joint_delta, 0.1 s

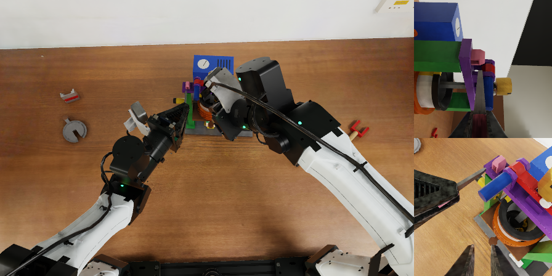R joints 30 86 80 -38 -10 -11, 352 -2 258, 50 51 -70, 72 -70 0, 15. L joints -21 81 27 51 14 -91, 370 71 228, 83 -56 -3, 4 1 100, 12. Camera 70 30 787, 37 -2 -93, -3 -100 1

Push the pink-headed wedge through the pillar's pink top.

R500503500500499502499 L504526512506508503488
